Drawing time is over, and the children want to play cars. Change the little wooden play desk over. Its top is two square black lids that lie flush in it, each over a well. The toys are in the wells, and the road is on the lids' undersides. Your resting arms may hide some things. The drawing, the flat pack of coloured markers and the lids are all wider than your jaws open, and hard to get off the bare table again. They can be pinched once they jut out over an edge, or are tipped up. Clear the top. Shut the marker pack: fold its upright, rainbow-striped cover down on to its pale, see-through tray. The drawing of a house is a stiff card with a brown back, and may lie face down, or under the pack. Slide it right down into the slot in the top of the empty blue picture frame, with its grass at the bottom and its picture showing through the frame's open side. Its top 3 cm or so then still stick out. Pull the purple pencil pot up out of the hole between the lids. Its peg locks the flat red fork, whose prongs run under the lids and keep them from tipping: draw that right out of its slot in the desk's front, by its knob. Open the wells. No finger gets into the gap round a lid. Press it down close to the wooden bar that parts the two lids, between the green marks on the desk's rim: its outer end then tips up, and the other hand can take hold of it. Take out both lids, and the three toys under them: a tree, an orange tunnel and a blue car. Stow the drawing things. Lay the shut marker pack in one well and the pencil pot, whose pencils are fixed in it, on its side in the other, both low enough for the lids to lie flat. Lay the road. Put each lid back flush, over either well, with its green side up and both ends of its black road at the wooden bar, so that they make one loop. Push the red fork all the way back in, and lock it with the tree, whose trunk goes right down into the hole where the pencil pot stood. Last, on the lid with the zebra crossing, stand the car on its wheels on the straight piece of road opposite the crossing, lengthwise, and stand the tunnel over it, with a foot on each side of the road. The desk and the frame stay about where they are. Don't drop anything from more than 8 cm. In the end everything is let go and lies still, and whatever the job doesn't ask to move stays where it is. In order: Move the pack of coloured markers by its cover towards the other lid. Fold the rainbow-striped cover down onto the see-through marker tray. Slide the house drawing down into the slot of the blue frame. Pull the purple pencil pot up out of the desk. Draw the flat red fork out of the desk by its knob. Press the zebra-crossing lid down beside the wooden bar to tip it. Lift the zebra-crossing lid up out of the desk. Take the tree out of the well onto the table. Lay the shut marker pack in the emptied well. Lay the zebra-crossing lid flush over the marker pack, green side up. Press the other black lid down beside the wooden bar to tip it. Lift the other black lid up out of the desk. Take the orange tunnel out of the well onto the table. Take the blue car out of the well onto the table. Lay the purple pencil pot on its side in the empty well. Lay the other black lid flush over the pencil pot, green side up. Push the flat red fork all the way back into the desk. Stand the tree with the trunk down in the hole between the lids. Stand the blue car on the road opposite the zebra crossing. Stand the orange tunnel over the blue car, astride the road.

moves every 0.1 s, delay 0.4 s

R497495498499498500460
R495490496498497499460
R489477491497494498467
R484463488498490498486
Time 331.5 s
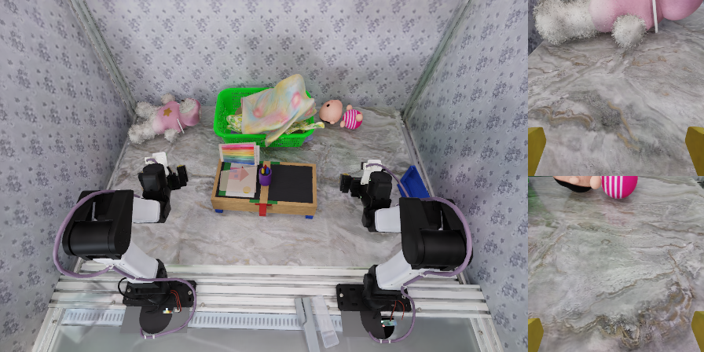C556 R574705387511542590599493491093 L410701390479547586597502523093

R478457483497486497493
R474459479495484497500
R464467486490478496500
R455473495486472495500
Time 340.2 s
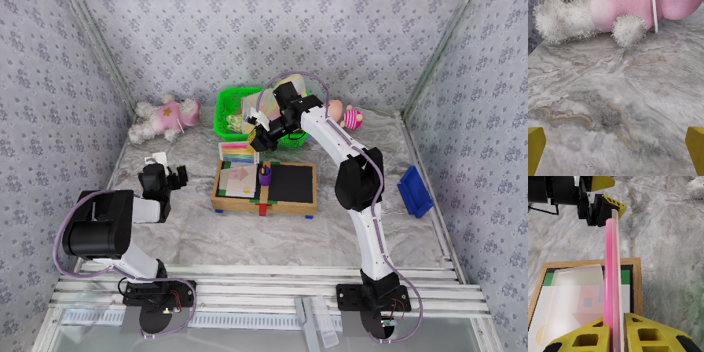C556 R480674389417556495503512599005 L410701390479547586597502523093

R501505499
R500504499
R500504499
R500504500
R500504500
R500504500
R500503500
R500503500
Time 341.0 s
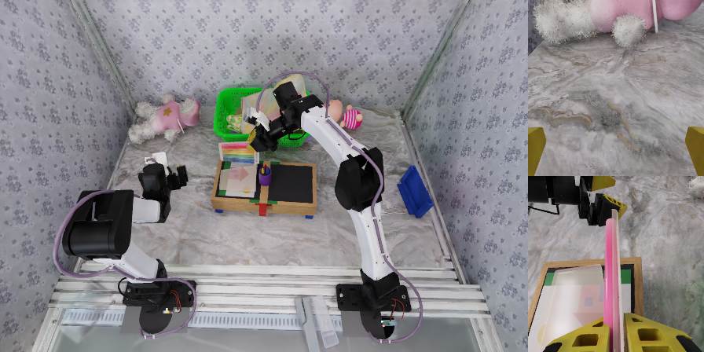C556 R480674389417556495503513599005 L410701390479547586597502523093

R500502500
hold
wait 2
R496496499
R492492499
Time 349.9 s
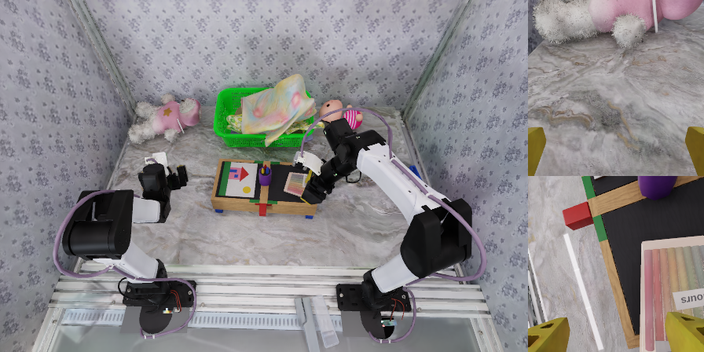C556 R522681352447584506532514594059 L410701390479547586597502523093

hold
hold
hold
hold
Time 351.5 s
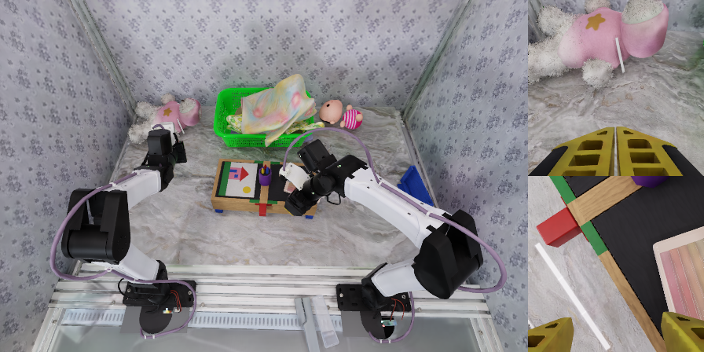C556 R513689348463589526560501580054 L421683406487555583599500516000

R477477509513543540500 L555505490471506496500
R478472506511542545500 L555507483471505497500
R483470502509540549500 L553508473470505499500
R486467500506539553500 L550508467470504500500
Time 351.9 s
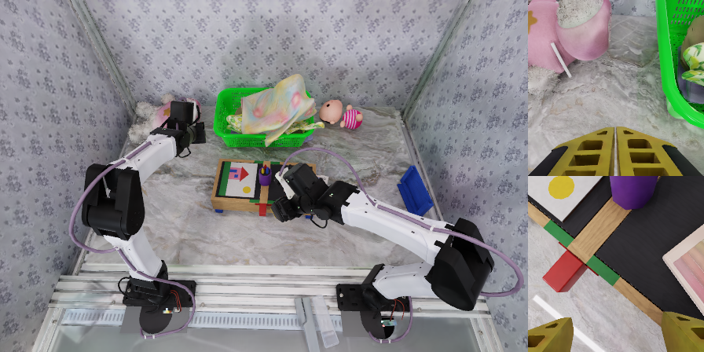C556 R505690348464580549583503556054 L439680416498571570600497506000

R486470500504535554500 L546509458469504501500
R485472501502533555500 L542509452469503502500
R480481505500529554500 L535522446470503504500
R475489508498526552500 L530534443471502505500
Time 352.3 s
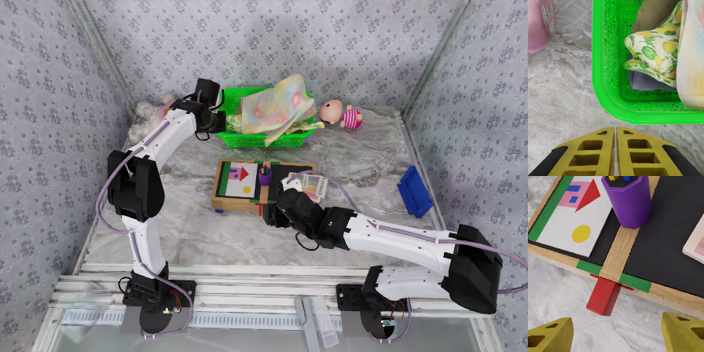C556 R499685346460562567592529528054 L457676417504584554600495499000

R475499507496523551500 L520541447474501506500
R478500503496521552500 L514539459479500505500
R484498499495519553500 L506526473486499503500
R489497496494518554500 L501519481490498502500
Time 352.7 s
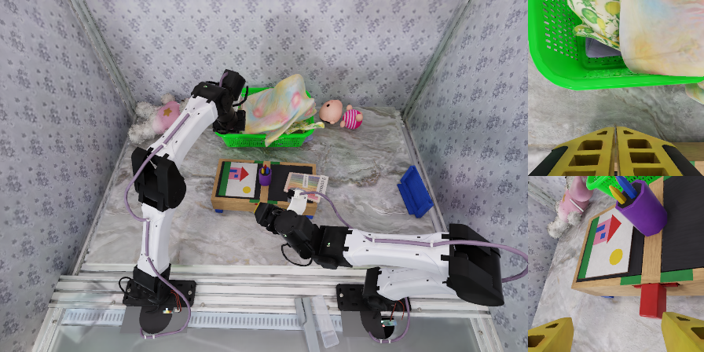C556 R493680344456542579575565507054 L472675409506593536600496494000

R496495497495516548500 L499515485491498502500
R502496497495513542500 L499513486492499502500
R506493500497510530500 L499511487493499502500
R509494501498508521500 L500511488493500502500
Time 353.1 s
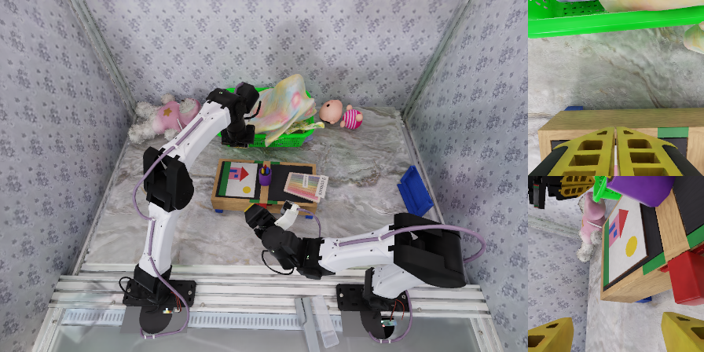C556 R485684344455529584545589493054 L477682401503597522600498493000

R509496501499506514500 L500511489494500502500
R508501500499504509500 L500510491495500502500
R508505499500503506500 L500506494497500501500
R508506499500503504500 L500502497
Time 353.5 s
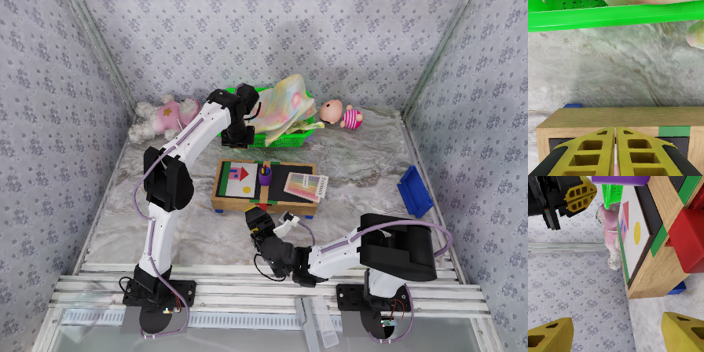C556 R484683343456518588514598487054 L477683400503598521600498494000

R506505500500502503500
R503501500500502503500
R501498500
hold
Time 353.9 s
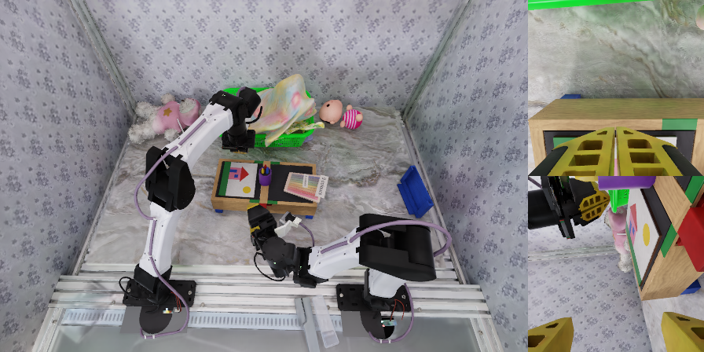C556 R485682343457515589507599487054 L477685398501599516600500494000

hold
R500502500
R500503500
R500502500
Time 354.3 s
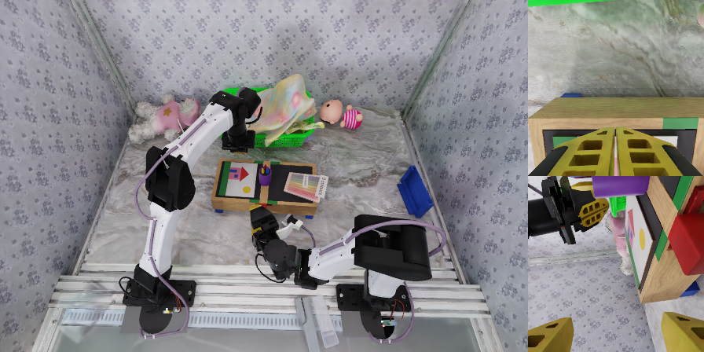C556 R486682343458513590503599487054 L477686397501599516600500494000

hold
hold
hold
L500503501
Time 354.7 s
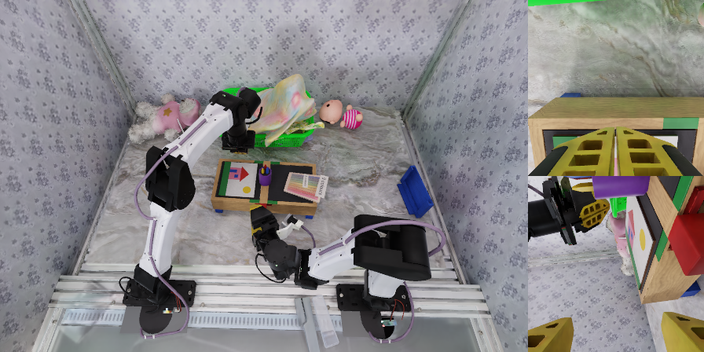C556 R486682343458513590503599487054 L477686397501599516600500494000

L499508500
L499513500
L501512503503500500500
L503504507505500498500
L504499509507500498500
L504499509506500498500
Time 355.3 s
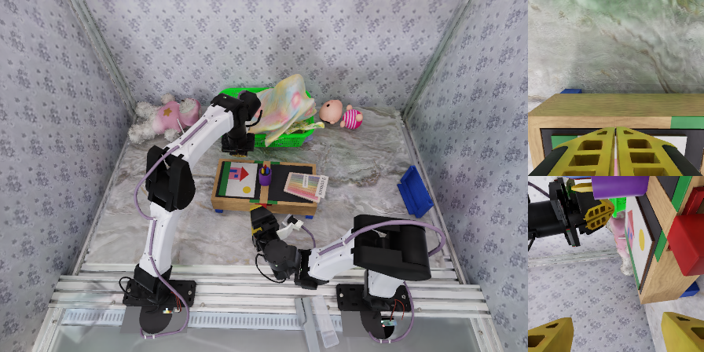C556 R486682343458513590503599487054 L476689396499599512600502494000

L504499509505500498500
L504500507505500499500
L504499506505500498500
L503500500505500499500
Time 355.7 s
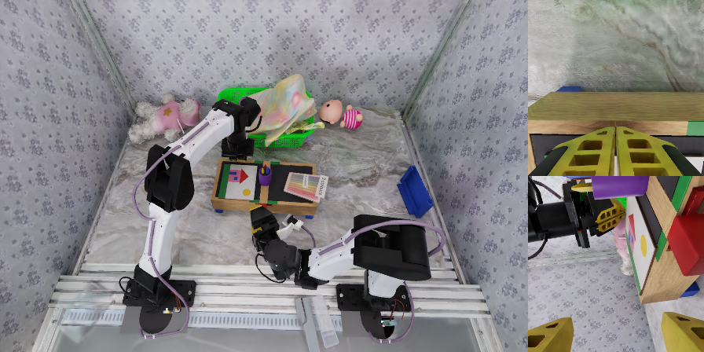C556 R486682343458513590503599487054 L475693395498599511600502494000

L503500494504500499500
L503500487503500499500
L503500481
L502500474
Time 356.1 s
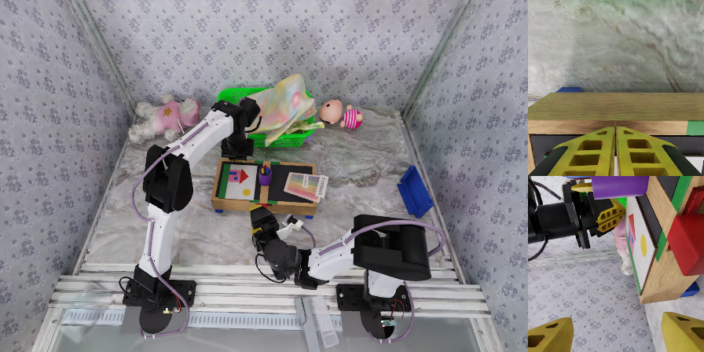C556 R486682343458513590503599487054 L475693395499599512600502494000

L501500468
L500501468
L499501470
L498501476
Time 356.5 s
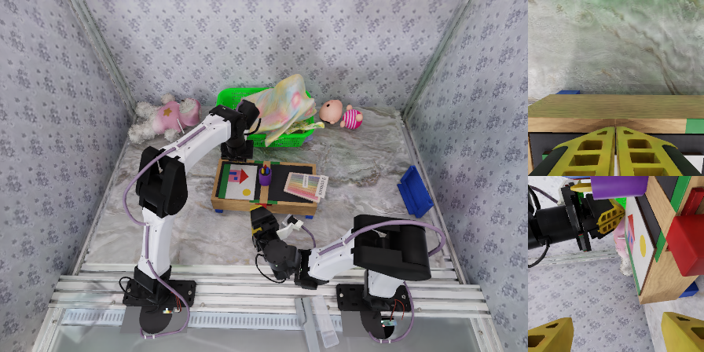C556 R486683343458514590504599487054 L475693393500598518600501495000

L498500481497500501500
L498498487497500501500
L497495490497500501500
L497483491497500501500
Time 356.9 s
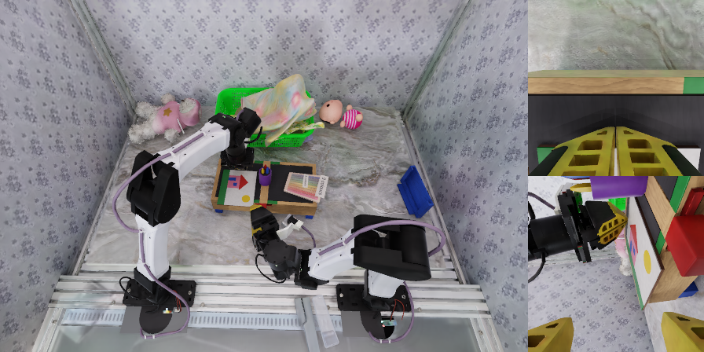C556 R486683343458514590504599487054 L476693386500598519600501494000

L496472491497500501500
L498455488
L501443488
L500448486
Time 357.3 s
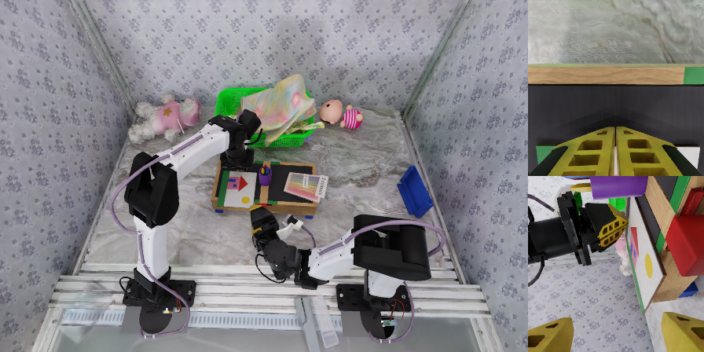C556 R486683343458514590504599487054 L476693385500598519600501495000

L498457483
L495472486
L496480491
L497485495
